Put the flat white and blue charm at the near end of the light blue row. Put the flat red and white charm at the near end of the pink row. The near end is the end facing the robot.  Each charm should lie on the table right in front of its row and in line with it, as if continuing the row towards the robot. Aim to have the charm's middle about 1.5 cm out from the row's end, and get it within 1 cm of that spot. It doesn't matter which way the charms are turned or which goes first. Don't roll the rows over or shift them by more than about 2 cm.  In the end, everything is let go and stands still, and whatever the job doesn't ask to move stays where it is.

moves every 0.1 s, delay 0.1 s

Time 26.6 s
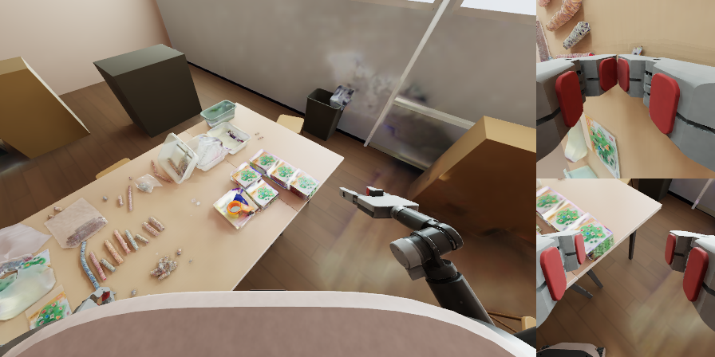C552 R599671366499567574600501501105e607625233 L314751276452571552546570446012e373620233 E500552

L502499504
L502500503500502500500e500501501
L501500503
L502500504500502500500
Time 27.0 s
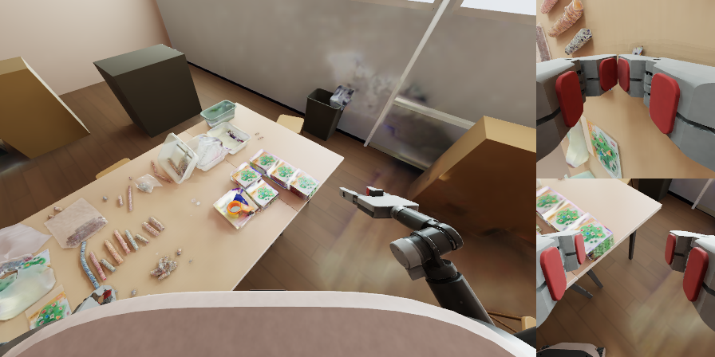C552 R599671366499567574600501501105e607625233 L315751278454571553546570446013e374621234 E500552

L501500503500502500500
L502500503500502500500
L502500504500502500500
L502500504
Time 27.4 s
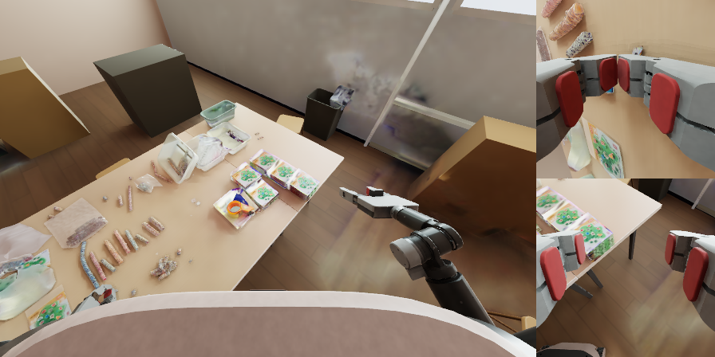C552 R599671366499567574600501501105e607625233 L315751279455571554544570444013e375622235 E500552

L501500503500502500500
L501500503
L501500503500502501500
L501500502
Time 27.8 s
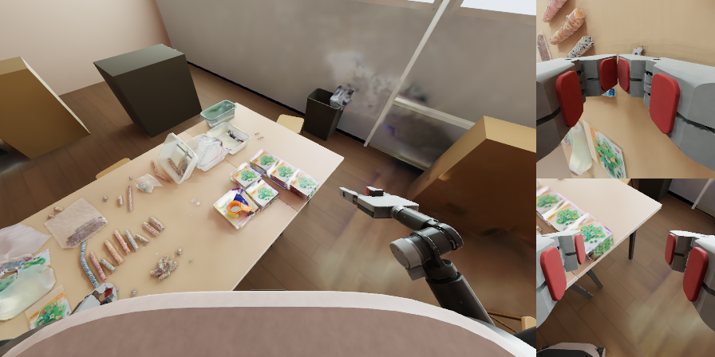C552 R599671366499567574600501501105e607625233 L315751280456571555543570443013e376622236 E500552

hold
hold
hold
L501498502
L501497503
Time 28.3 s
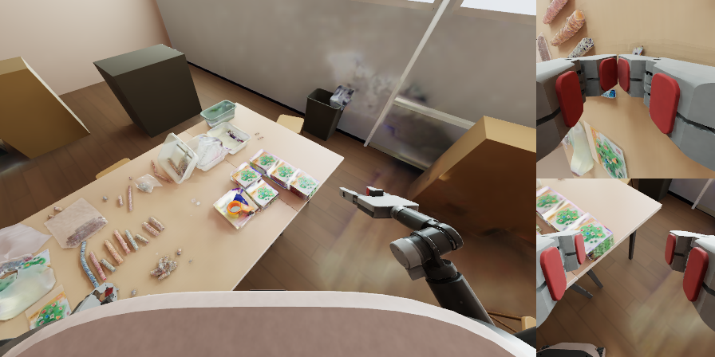C552 R599671366499567574600501501105e607625233 L316751281456571555542570443013e376622236 E500552

L501498507500502500500
L502499512499505500500
L502499515499506500500
L502499512500505500500
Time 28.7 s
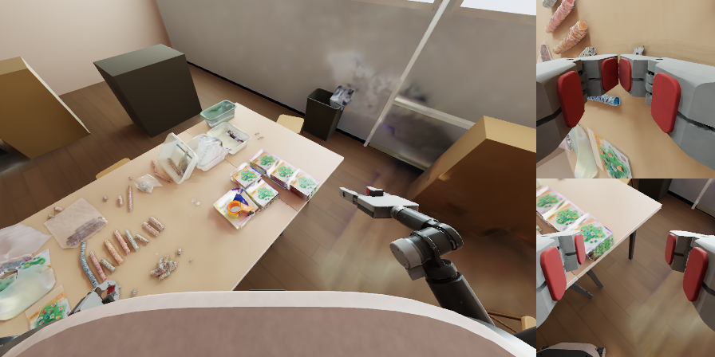C552 R599671366499567574600501501105e607625233 L317751285460572557539570440013e375621237 E500552

L502500512500504500500
L502501513500504500500
L502500515501504500500
L502500513500503500500
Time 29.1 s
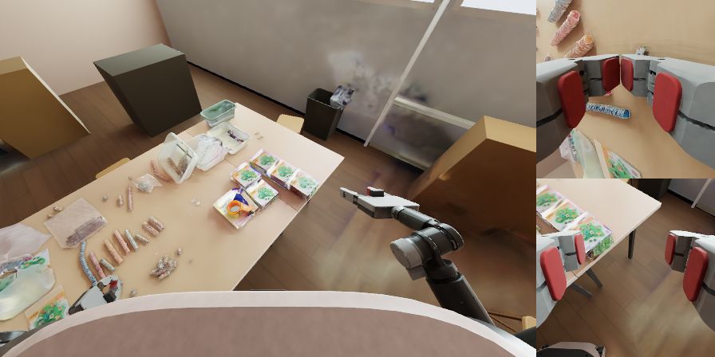C552 R600671365499567574600501501105e607625233 L318750290463572559536570438012e373620239 E500552

L503500514
L503501514500502500500
L504500515
L503500513
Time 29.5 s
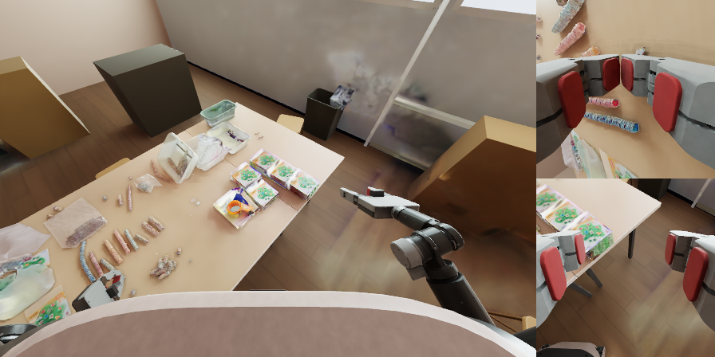C552 R600671365499567574600501501105e607625233 L319750295465572560534570437012e373620242 E500552

L504501512
L504501513
L505500515
L504500512
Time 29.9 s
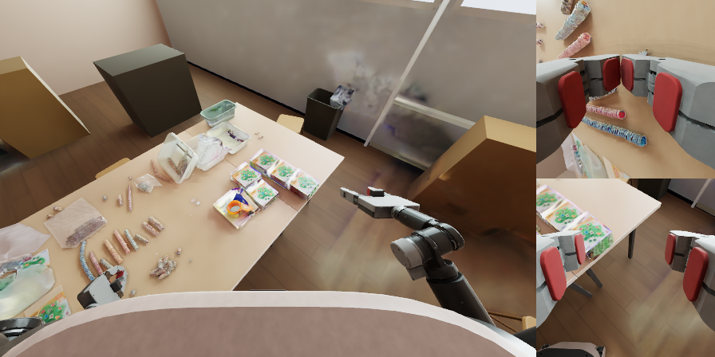C552 R600671365499567574600501501105e607625233 L320750300465572560534570437013e373619244 E500552

L504500512501498500500
L503500513500497500500
L504500513500497500500
L504500512500497500500e509501511
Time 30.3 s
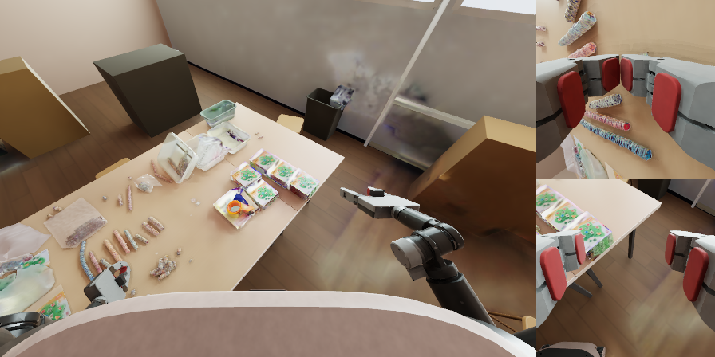C552 R600671365499567574600501501105e607625233 L322750305463571559536570438012e373619247 E500552

L502500507e515503515
L502500506500497500500
L502500508500497500500
L503500509500496500500
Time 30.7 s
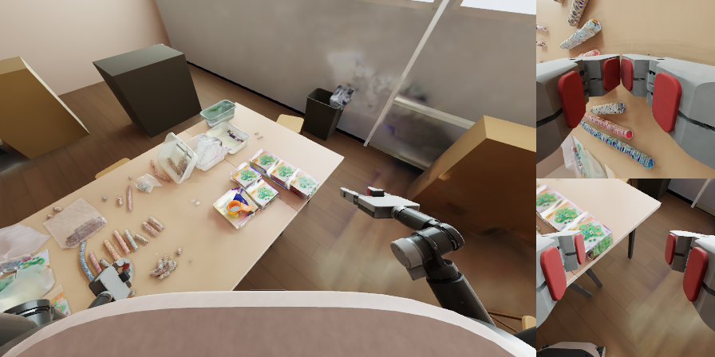C552 R600671365499567574600501501105e607625233 L323750308460572558538570439013e377619251 E500552

L503500508500497500500
L503500508501497499500
L502501507
L501501505500498500500
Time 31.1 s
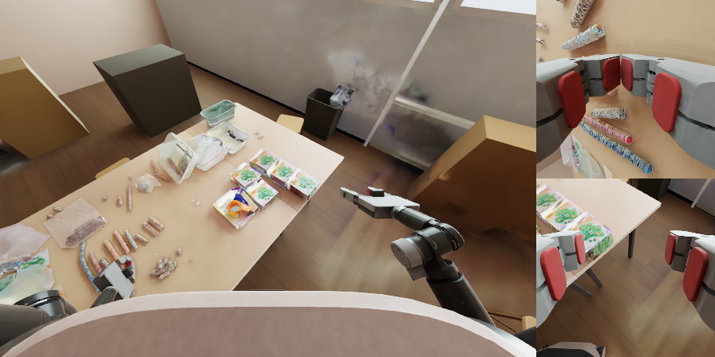C552 R600671365499567574600501501105e607625233 L324750311459571557541570441013e380619255 E500552

L502501504500498500500
L502500504500497500500
L501500504
L502500505500498500500
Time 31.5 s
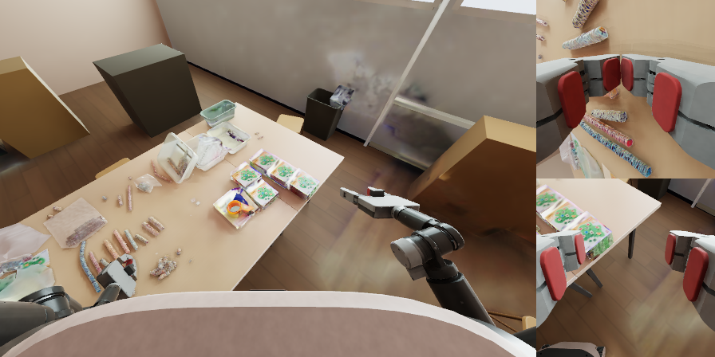C552 R600671365499567574600501501105e607625233 L324750312457572555543570443013e382618256 E500552

L501500504
L501501503500498500500
L501501503
L502501504500498500500
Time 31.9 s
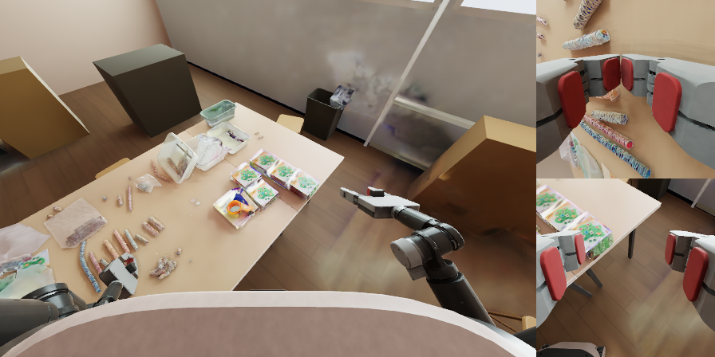C552 R600671365499567574600501501105e607625233 L325750313455572554544570444013e383618258 E500552

L501500503
L502500503500498500500
L501501503
L501501503500498500500
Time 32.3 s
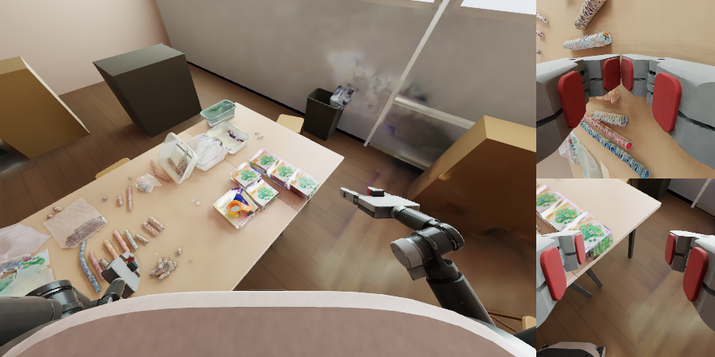C552 R600671365499567574600501501105e607625233 L326750315454572552546570445013e384618259 E500552

L501500504
L501500504500498500500
L501500502
L501501501
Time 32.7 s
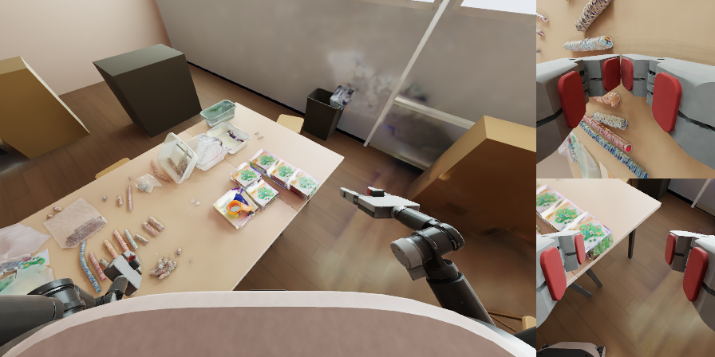C552 R600671365499567574600501501105e607625233 L326750316452572551547570446013e385618260 E500552

hold
hold
hold
hold
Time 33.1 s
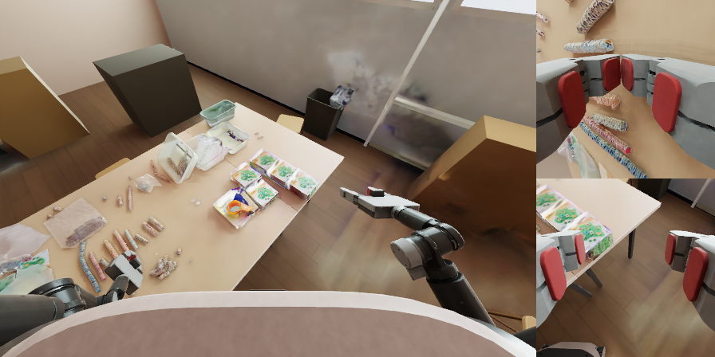C552 R600671365499567574600501501105e607625233 L326750316453572551547570446013e385618260 E500552

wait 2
L499498502
L498496504
L497494505
L497492505
L498489501
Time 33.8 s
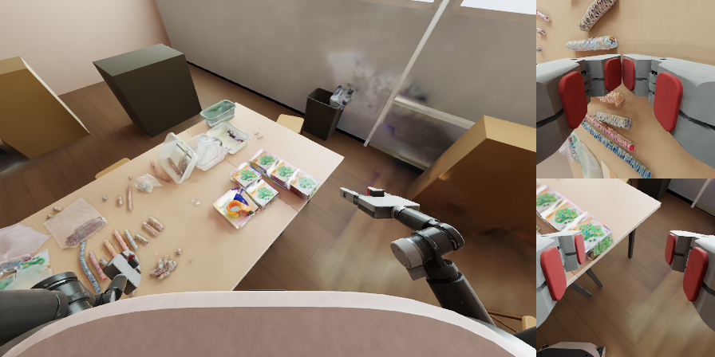C552 R600671365499567574600501501105e607625233 L325748316452572551547569446013e387616264 E500552

L500487498
L501487498
L501491499
L500493495
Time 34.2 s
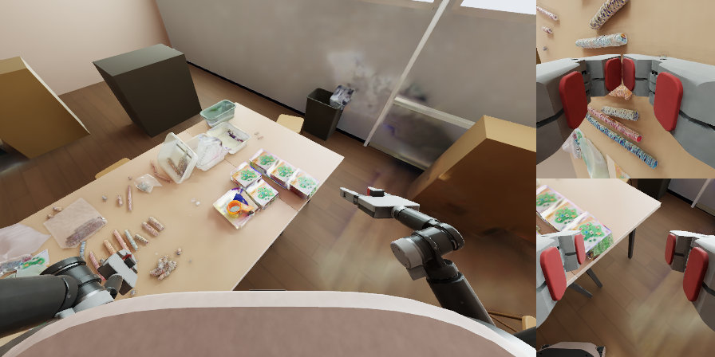C552 R600671365499567574600501501105e607625233 L325743315452572551547570446013e391613270 E500552

L499493491
L498492489
L498492489
L498493490
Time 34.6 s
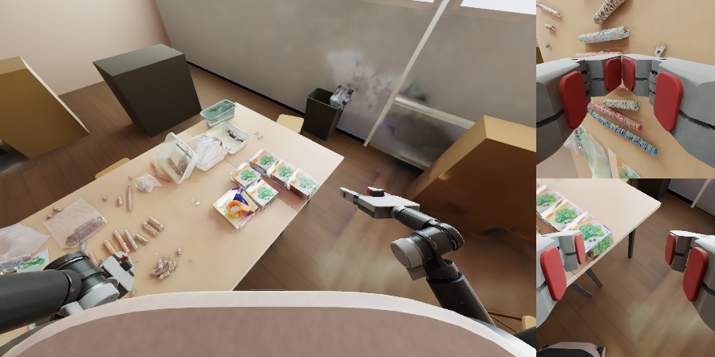C552 R600671365499567574600501500105e607625233 L324739311452572551547570446013e392612272 E500552

L499493491
L499496492
L499499493
L499499493
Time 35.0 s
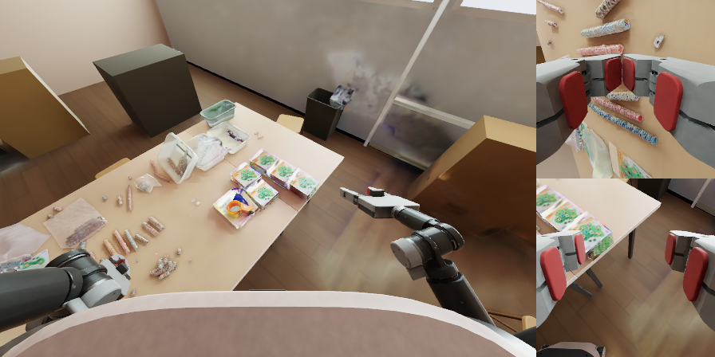C552 R600671365499567574600501500105e607625233 L323737308452572551547570446013e393611273 E500552

L498499493
L498500494
L499500495
L499500496
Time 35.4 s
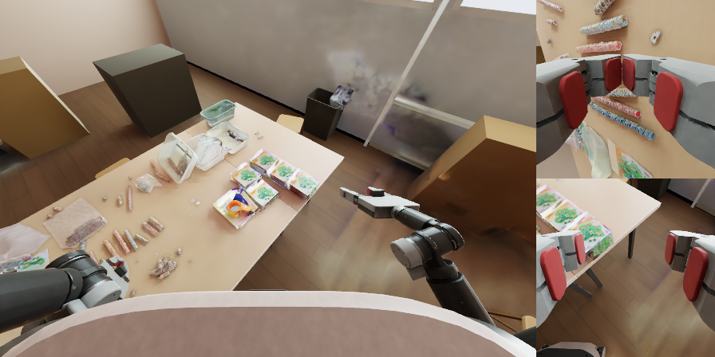C552 R600671365499567574600501500105e607625233 L323737305453572551547570446013e393612273 E500552

L499499497
L499499497
L499500497
L500500498
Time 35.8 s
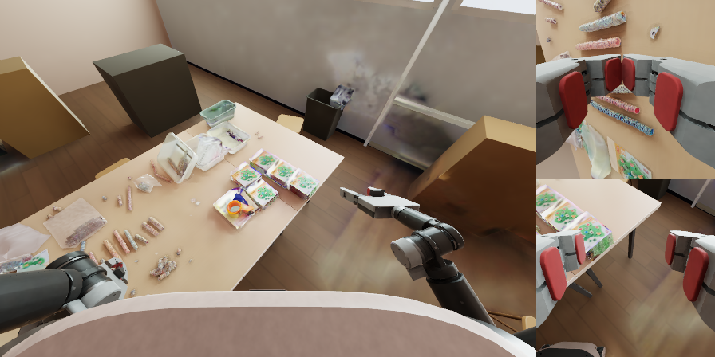C552 R600671365499567574600501500105e607625233 L323737304453572551547570446013e393612272 E500552

L500500497
L499500497
L499500497
L500500498
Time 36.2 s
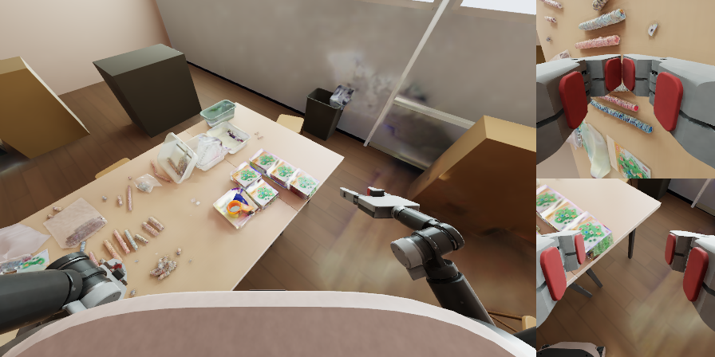C552 R600671365499567574600501500105e607625233 L323736302453572551547570446013e392612272 E500552

L499500498
L499500498
L499500497
L500500497
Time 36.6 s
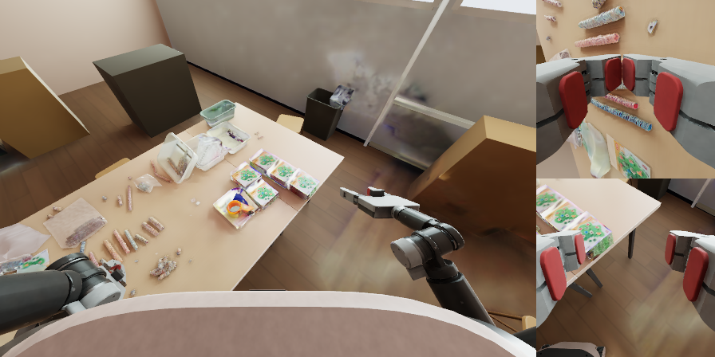C552 R600671365499567574600501500105e607625233 L322736301453572551547570446013e392612271 E500552

L500500498
hold
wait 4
L502503502500497500500
L503505505500494500500
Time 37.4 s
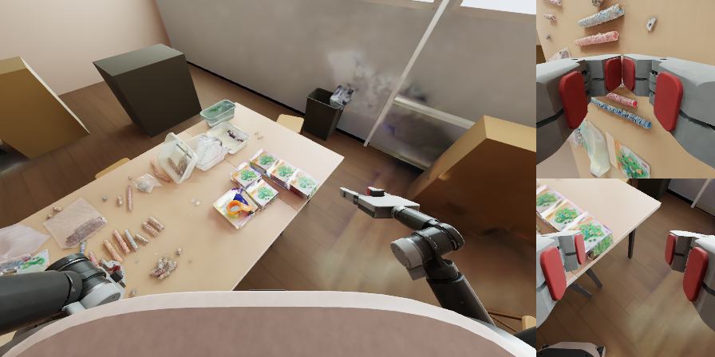C552 R600671365499567574600501500105e607625233 L322737299451572550548569446013e393612272 E500552

L505506506500493500500
L505505507501494500500
L504505505501494500500
L503504504500495500500
